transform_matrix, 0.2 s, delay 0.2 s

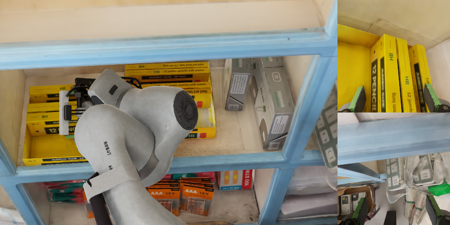R 350 -365 307, 50 0 -87, 1 -100 1, 88. L 470 205 49, 34 74 -58, 82 6 56, 87. Camera -130 -36 941, 57 2 -82, 4 -100 0
right matrix: 0.867 0.008 0.497 0.350 0.010 -1.000 -0.003 -0.365 0.497 0.007 -0.867 0.307; gripper: 0.088
left matrix: -0.453 0.824 0.340 0.470 0.667 0.060 0.743 0.205 0.592 0.563 -0.577 0.049; gripper: 0.087

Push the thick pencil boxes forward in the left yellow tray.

left matrix: -0.483 0.796 0.364 0.492 0.680 0.079 0.729 0.205 0.551 0.600 -0.580 0.042
